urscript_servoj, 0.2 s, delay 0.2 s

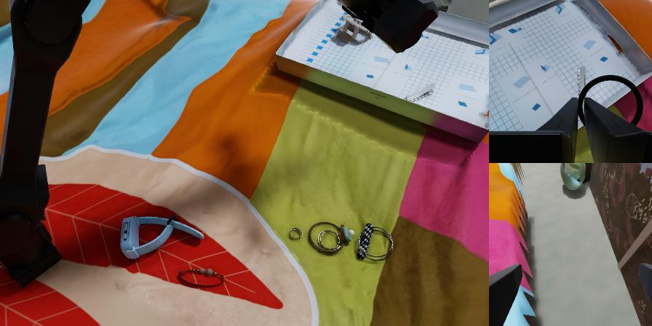R joints 0 71 75 -44 -1 -1, 357 -470 293, 76 2 -65, 3 -100 0, 86. L joints -26 116 116 -44 0 0, 496 234 257, 65 -31 -70, -43 -90 0, 4. Camera -42 31 549, 52 45 -72, 66 -75 0
servoj([0.0020, 1.2384, 1.3068, -0.7732, -0.0203, -0.0160]) # right
rq_move(0) # right
servoj([-0.4560, 2.0235, 2.0224, -0.7714, -0.0054, -0.0086]) # left
rq_move(244) # left

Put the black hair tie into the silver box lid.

servoj([-0.4162, 2.2192, 2.1718, -0.7946, -0.0043, -0.0059]) # left
rq_move(253) # left
